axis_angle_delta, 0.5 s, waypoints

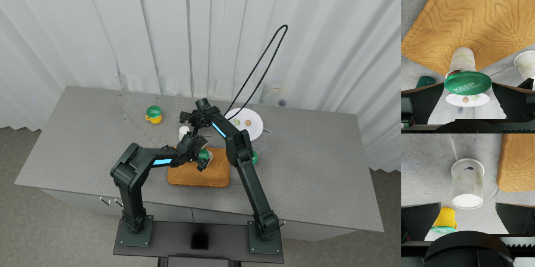R 494 88 97, 9 59 -80, -99 15 0, 85. L 325 28 130, 40 -37 -84, 68 73 0, 82. Camera -150 -9 1169, 50 3 -87, 5 -100 0

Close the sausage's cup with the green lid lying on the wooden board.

right position: 0.0 0.4 0.3; rotation: 0.91 -0.27 0.30 1.3; gripper: 8.6
left position: 0.7 -1.7 -0.7; rotation: -0.14 -0.33 0.94 2.5; gripper: 7.7
